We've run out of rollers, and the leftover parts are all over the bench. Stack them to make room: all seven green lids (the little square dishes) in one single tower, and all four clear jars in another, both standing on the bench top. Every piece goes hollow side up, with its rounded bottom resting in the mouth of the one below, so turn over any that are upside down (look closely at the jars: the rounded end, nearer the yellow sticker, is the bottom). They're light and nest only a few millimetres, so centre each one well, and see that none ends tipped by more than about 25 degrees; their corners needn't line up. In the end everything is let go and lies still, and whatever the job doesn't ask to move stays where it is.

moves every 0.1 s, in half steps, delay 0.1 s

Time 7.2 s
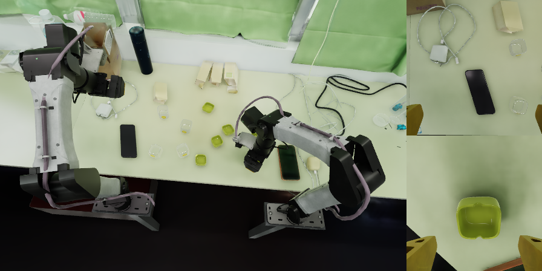C562 R556704333505600498555499584070 L426638366505585553600498494094

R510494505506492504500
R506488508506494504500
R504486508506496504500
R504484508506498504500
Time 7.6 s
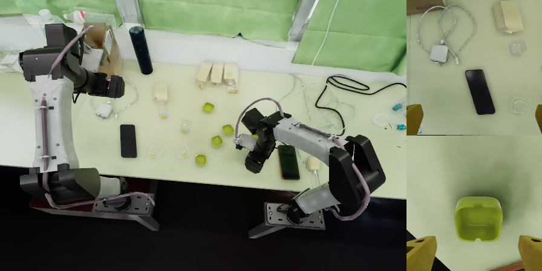C562 R557706333505600498552499585070 L426638366505585553600498494094

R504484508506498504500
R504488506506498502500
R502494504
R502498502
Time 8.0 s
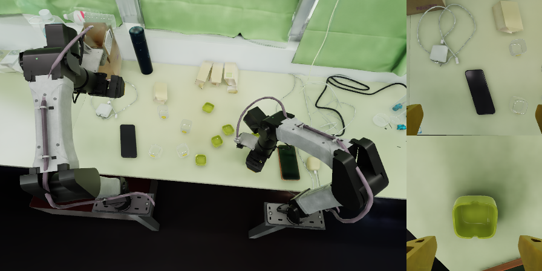C562 R557704334503600501551498586070 L426638366505585553600498494094

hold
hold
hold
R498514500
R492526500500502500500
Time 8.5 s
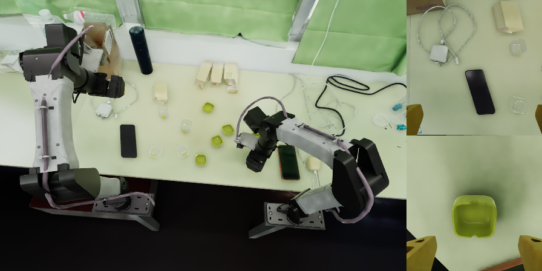C562 R557704334503600501551497586070 L426638366505585553600498494094

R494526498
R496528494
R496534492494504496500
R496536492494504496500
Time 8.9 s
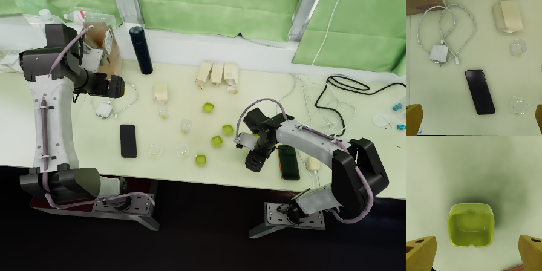C562 R557707335502600504551496586070 L426638366505585553600498494094

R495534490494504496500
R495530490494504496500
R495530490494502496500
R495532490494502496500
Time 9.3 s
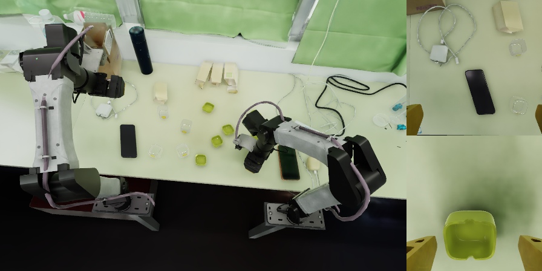C562 R556710335502600503552496585070 L426638366505585553600498494094

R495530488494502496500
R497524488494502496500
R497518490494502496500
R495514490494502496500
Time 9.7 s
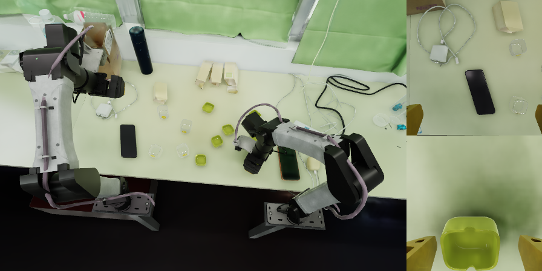C562 R556712335502600503552496585070 L426638366505585553600498494094

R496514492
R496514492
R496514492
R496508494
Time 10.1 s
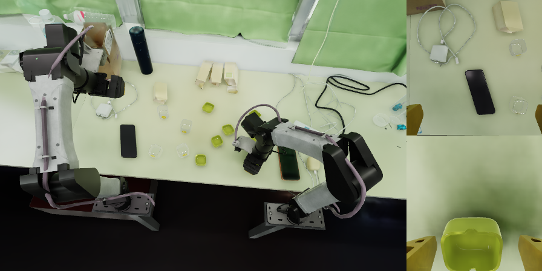C562 R556713334503600502553497585070 L426638366505585553600498494094

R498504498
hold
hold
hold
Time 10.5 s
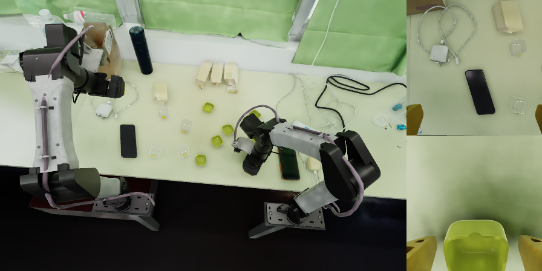C562 R556714334504600500553498585070 L426638366505585553600498494094

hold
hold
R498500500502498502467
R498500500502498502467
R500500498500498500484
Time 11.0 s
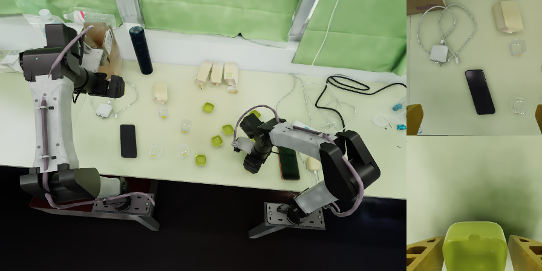C562 R556714334504600501553497585048 L426638366505585553600498494094

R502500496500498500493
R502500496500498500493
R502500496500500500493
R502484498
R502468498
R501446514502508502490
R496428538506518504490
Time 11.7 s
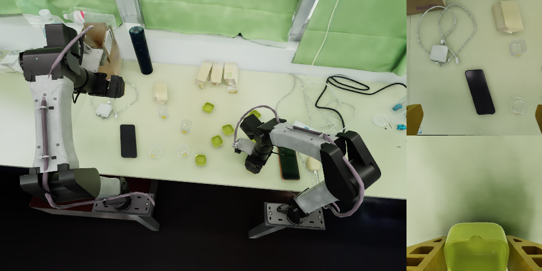C562 R557713332506600498553499585044 L426638366505585553600498494094

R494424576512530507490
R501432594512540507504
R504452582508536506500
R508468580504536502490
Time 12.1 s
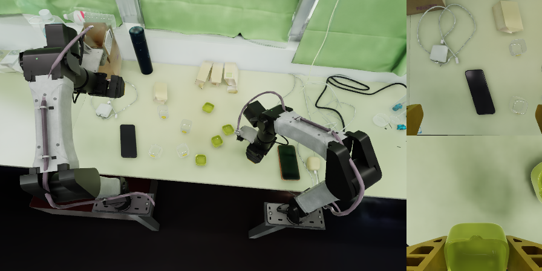C562 R557703340504600500563497578043 L426638366505585553600498494094

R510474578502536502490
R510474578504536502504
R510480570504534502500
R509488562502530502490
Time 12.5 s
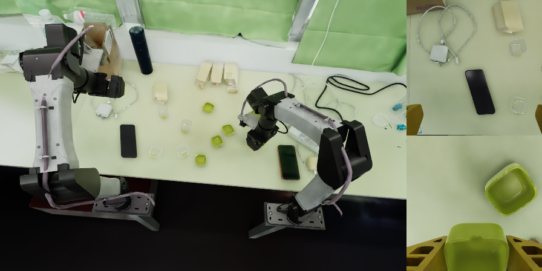C562 R558701350504600500574497567043 L426638366505585553600498494094

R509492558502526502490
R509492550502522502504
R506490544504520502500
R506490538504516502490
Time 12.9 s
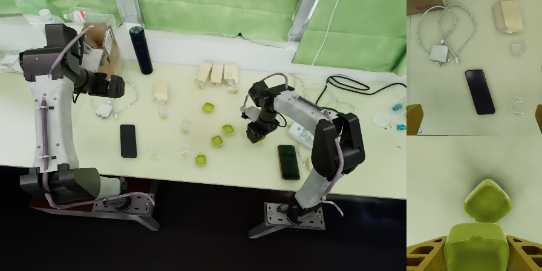C562 R559701356504600499581497559043 L426638366505585553600498494094

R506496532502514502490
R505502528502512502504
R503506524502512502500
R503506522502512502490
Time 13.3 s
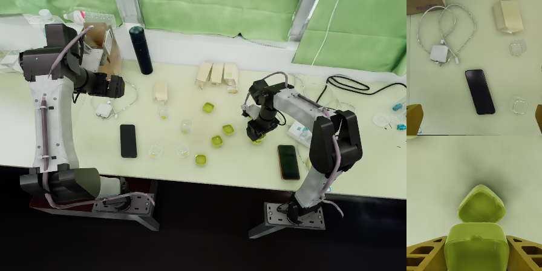C562 R559702358505600498583497556043 L426638366505585553600498494094

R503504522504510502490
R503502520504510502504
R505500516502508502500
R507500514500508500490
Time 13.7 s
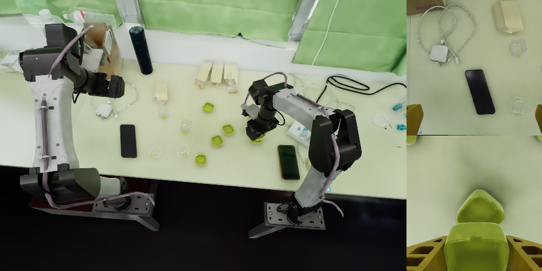C562 R559702359504600499584497554043 L426638366505585553600498494094

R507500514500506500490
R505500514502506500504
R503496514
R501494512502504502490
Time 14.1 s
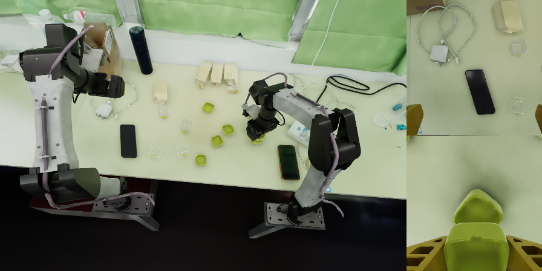C562 R560703359505600498585497553043 L426638366505585553600498494094

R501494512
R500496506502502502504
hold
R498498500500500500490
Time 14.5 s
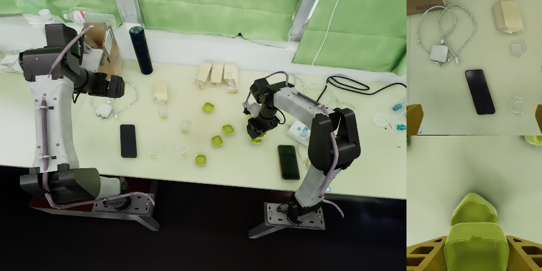C562 R560703360504600499586497551043 L426638366505585553600498494094

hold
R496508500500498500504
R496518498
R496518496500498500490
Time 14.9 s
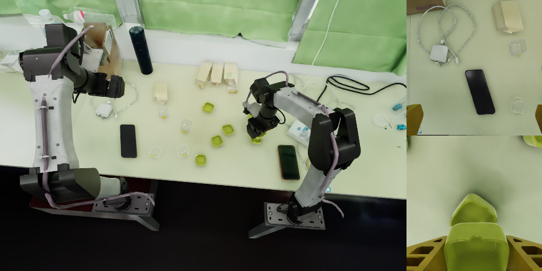C562 R560703361504600500586497551043 L426638366505585553600498494094

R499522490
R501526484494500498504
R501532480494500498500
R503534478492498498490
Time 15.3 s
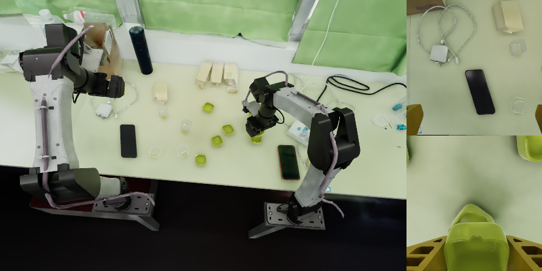C562 R559704363503600503586496551043 L426638366505585553600498494094

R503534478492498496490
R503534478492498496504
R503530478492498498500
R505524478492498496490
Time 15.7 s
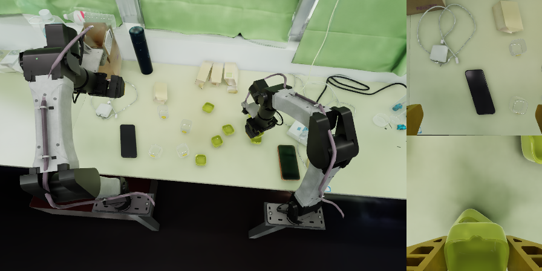C562 R559706363503600503586496550043 L426638366505585553600498494094

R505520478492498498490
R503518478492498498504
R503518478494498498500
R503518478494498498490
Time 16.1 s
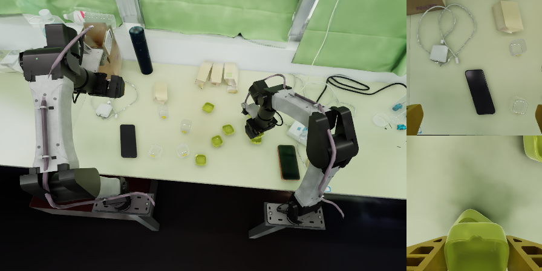C562 R559707363503600502586496550043 L426638366505585553600498494094

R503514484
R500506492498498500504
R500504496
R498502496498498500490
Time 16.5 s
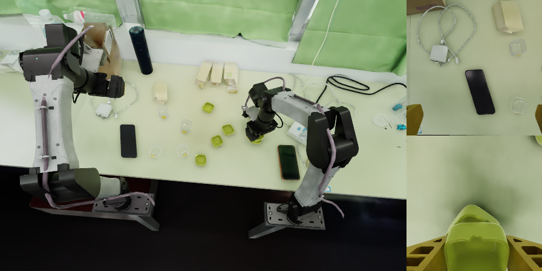C562 R560709361504600500586497550043 L426638366505585553600498494094

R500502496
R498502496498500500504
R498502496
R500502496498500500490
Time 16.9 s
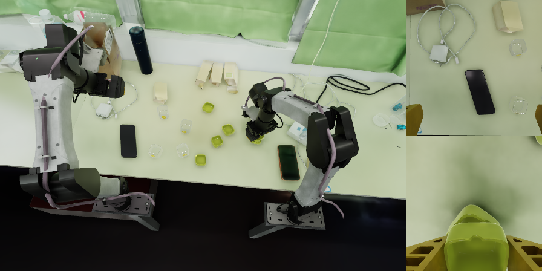C562 R560709361504600500586497550043 L426638366505585553600498494094

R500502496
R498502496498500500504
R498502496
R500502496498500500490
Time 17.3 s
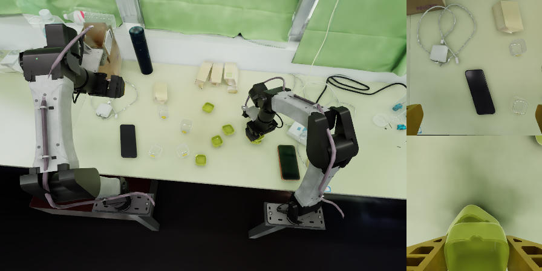C562 R560709361504600500586497550043 L426638366505585553600498494094

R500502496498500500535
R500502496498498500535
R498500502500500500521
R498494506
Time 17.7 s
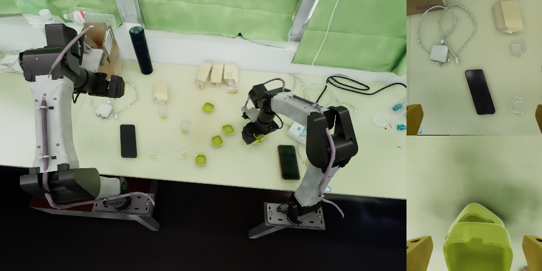C562 R559710360504600498586498551077 L426638366505585553600498494094

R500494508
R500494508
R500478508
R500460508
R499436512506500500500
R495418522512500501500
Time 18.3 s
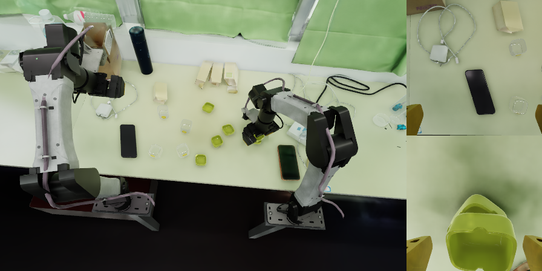C562 R560708358505600494586499551078 L426638366505585553600498494094

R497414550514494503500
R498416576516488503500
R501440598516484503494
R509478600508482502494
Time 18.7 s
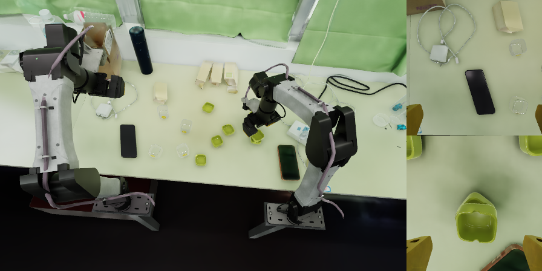C562 R558696364504600498584498554077 L426638366505585553600498494094

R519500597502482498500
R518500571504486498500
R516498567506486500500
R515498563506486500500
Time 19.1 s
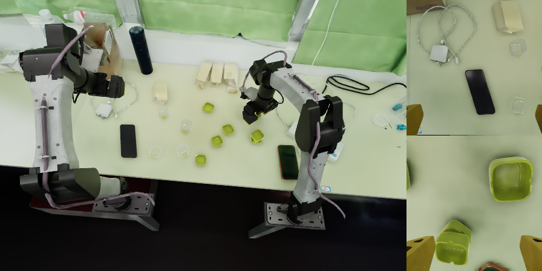C562 R559697377504600497580499560072 L426638366505585553600498494094

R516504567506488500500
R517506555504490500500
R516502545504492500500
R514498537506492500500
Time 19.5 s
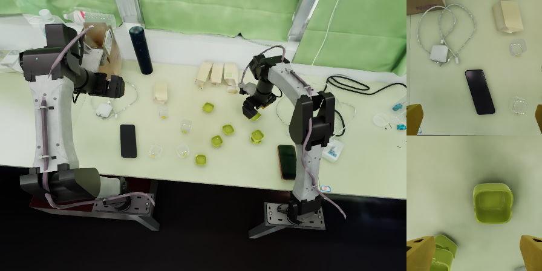C562 R559699385503600498576499564072 L426638366505585553600498494094

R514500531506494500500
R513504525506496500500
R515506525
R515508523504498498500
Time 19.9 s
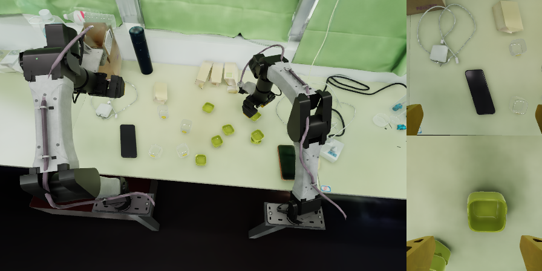C562 R560701387503600498574499567072 L426638366505585553600498494094

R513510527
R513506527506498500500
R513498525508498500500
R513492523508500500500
